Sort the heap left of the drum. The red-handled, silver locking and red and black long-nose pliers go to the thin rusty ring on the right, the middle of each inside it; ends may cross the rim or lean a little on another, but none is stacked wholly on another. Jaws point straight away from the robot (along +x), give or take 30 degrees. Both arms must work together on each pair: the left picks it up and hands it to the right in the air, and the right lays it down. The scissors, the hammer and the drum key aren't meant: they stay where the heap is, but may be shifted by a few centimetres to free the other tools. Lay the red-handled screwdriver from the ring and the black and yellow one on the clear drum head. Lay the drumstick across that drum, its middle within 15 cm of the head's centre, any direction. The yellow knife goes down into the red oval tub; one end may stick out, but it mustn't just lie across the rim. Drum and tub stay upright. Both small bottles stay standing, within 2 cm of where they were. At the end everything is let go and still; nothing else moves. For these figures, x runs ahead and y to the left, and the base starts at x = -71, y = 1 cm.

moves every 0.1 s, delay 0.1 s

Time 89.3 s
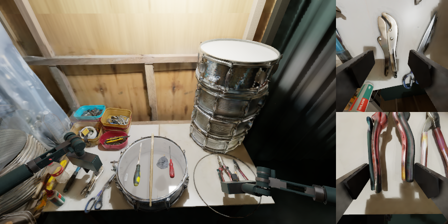C539 R583700346497587549600500507072e658599285 L394689354500600500596500473054e354615279 E500539

R500509499499500500514
R500502499499500500510
R499499501500500500506
hold
hold
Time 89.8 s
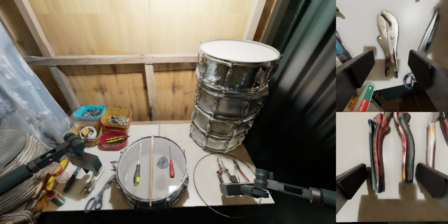C539 R582702346496588548600500507081e658600284 L394690354500600500596500473054e354616278 E500539

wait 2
R500489500 L499508498500498500500
R500478500 L497517497500497500500
R494461502 L496521496500497500500
R488448504 L496522496500496500500
R479441507 L498519497
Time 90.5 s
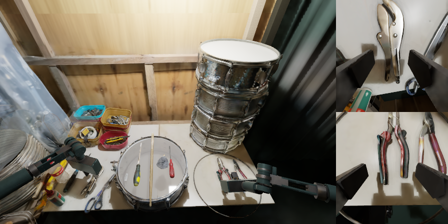C539 R579687346496588548600500507081e658596287 L392698353500600500597500477054e355617277 E500539

R474439507 L500516499
R470438507 L500514500
R470438508 L500513499
R463443506 L500507500500500500460
R456447504502498501500 L500502500500500500460
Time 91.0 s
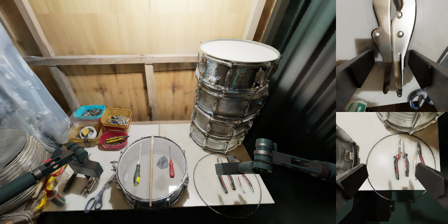C539 R565656348497588548600499507081e650591299 L392704353500600500598500478044e356619276 E500539

R444461499502494501494 L500500500500500500460
R437473495503492501494 L500500500500500500460
R432483491503491501493 L500500500500500500460
R432489490503491501494
R431491489502491501493 L500490500
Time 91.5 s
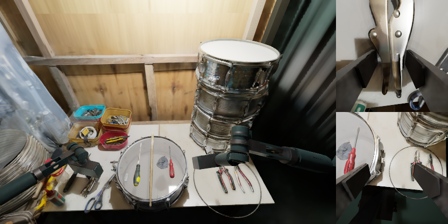C539 R533643345489585551598500520072e625592312 L392704353500600500598500478044e356618276 E500539

R432491489502491501495 L500480500
R432491489502491501493 L501467500
R432492488502491500494e441508503 L500457501
R435492488503491500494e444508498 L500463502
R438492488502492501495 L500472502
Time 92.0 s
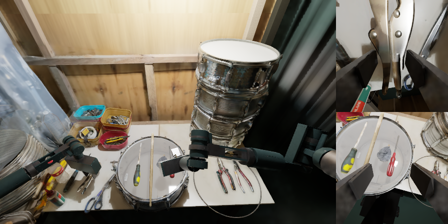C539 R499638339481583553594500535061e597595317 L393689352500600500597500478044e353616276 E500539

R455494492501494501500 L500485501
R469496494501496501500 L500495501e503502500
R485498497 Le504504499
R495499498
hold
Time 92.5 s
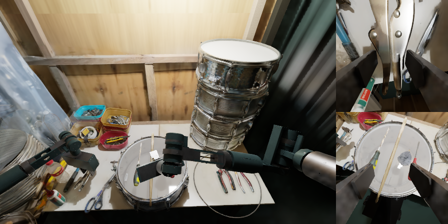C539 R484636336476582552591501540059e583595315 L392685352500600500598500478044e353615277 E500539

hold
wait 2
L504491500
L508482500
L517467501
L523455501
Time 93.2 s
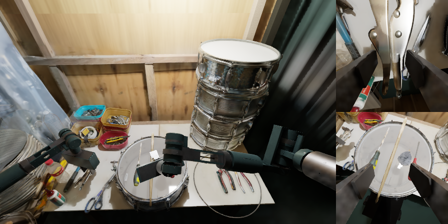C539 R485636336476582552591501540059e583595315 L395677351499600499598501478044e354614280 E500539

L530448503
L534446503
L544454504501497500490
L552461504501493500490
L560475503500488499490e552506525
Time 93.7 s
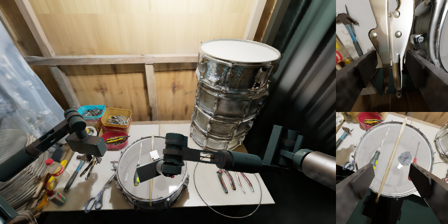C539 R485636336476582552591501540059e583595315 L415653353499600500599501484044e366612292 E500539

L564486504500483499490e558508520
L567495502500482499490
L567498503500483500490
L566499502500484500490
L566498502500484499490
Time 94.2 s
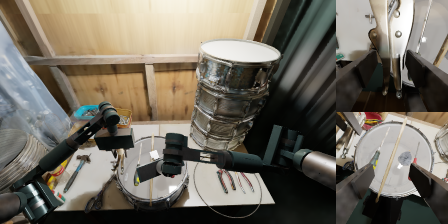C539 R485636336476582552591501540059e583595315 L449650356499600499598501518044e394613302 E500539

L562499501500484499490
L559499501500485500490
L543499501500489500490
L530499501500493500490
L515499500500497500490e505492506
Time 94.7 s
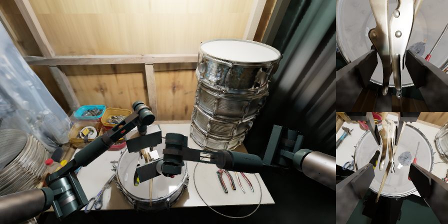C539 R485636336476582552592501540059e583595315 L474649357499600500592501540044e415610305 E500539

L504499500e496495505
L498499501
hold
hold
hold
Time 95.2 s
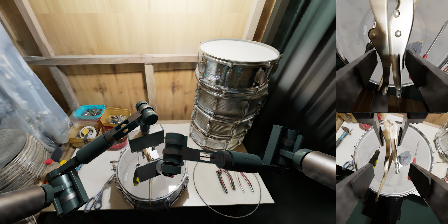C539 R485636336476582552591501540059e583595315 L475650357499600500591501541044e415608306 E500539

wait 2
R500506504
R499512507
R498517509500499499500
R498520510
R498517510
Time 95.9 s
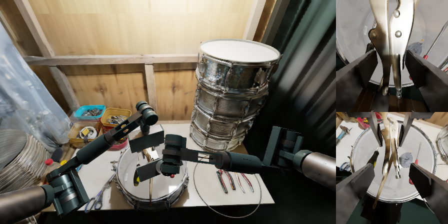C539 R483642340476582552591500542059e584596315 L475650357499600500591501541044e415608306 E500539

R498514508
R497512507
R498512507
R499507504500500500460
R500503500500500500460
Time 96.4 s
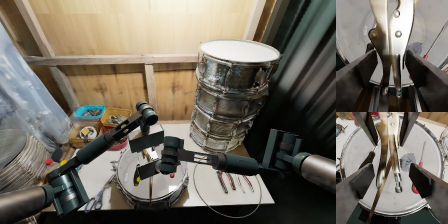C539 R482648344476582552591500542041e584598314 L475649357500600500591501542044e415608306 E500539

R500501500500500500460
R500500500500500500460
R500500500500500500460
hold
L500500500500500500516
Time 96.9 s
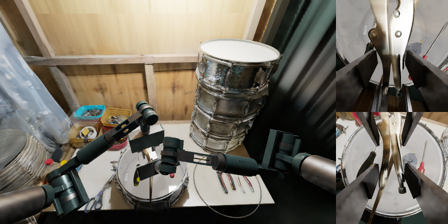C539 R482648344476582552591500541041e584598314 L475649357499600500591501542044e415608306 E500539

L500500500500500500516
L500500500500500500511
hold
hold
hold
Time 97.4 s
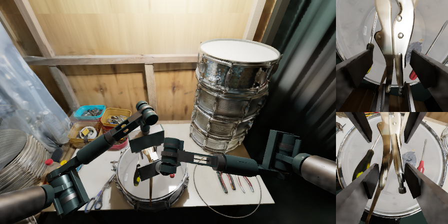C539 R483649344477582552591499541041e584599313 L475649357499600500592501540060e415608307 E500539

hold
hold
L500495502
L499489503
R510500497 L494481506
R519500495 L489476508e487482514
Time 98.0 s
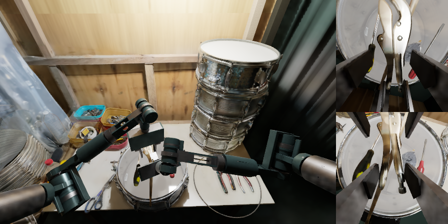C539 R483649343476582552591500542041e588599314 L474645358499600500591501541060e413606308 E500539

R536501497 L475483509500503500500e472487513
R549501500 L459492510501505500500
R559501506 L454497508501505500500
R562501510e562502492 L454499507500505500500
R565501512e564500487 L454499507500505500500
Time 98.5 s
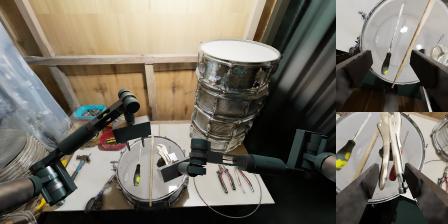C539 R508648345476582552591500542041e611598313 L456640362500600500595500533060e400603310 E500539

R565502511 L454499507500505500500
R565505511 L461499506500505500500
R565506511 L467499505500504500500
R561518509499506499490 L476500503
R558530506499511499490 L483500503500501500500
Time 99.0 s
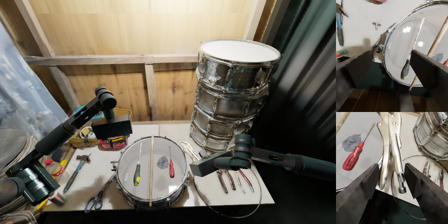C539 R541652351478582553592500538041e639596304 L437639365500600500597500526060e386604309 E500539

R547543500499515499490 L492500501
R539552497499518499490 L497500500
R529558494498517499490
R524559493498516499490
R513558494499509500490
